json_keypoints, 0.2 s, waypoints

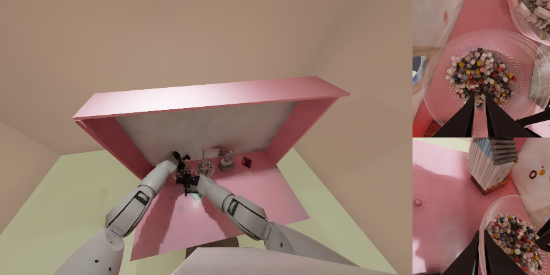R 513 273 64, 22 79 -57, 94 -2 33, 7. L 616 271 78, 7 -10 -99, -77 -64 1, 16. Base. Camera 159 59 1003, 66 0 -75, 0 -100 0
{"right": {"points": [486.1, 178.1, 132.7, 499.6, 273.4, 59.9, 525.4, 272.8, 68.9]}, "left": {"points": [608.0, 283.3, 197.0, 602.2, 259.8, 78.1, 629.9, 282.9, 77.6]}, "base": [0.0, 0.0, 0.000]}

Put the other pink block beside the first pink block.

{"right": {"points": [486.5, 177.3, 132.6, 502.3, 271.5, 59.1, 523.0, 271.1, 66.3]}, "left": {"points": [613.4, 274.1, 194.6, 608.3, 251.4, 75.5, 635.9, 274.4, 75.4]}}
